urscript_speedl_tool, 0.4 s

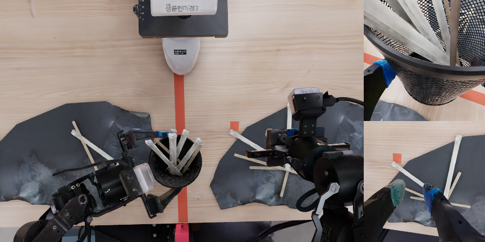R 172 600 -20, -15 96 25, 99 14 7, 23. L -13 623 -64, 87 35 35, 38 0 -93, 85. Camera 706, 0 100 1, 100 0 0

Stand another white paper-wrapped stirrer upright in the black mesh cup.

speedl(in_tool([0.005, 0.122, 0.125, -0.29, -0.49, 0.20]), a=5) # right
rq_move(192) # right
speedl(in_tool([0.000, 0.000, 0.000, 0.00, 0.00, 0.00]), a=5) # left
rq_move(134) # left
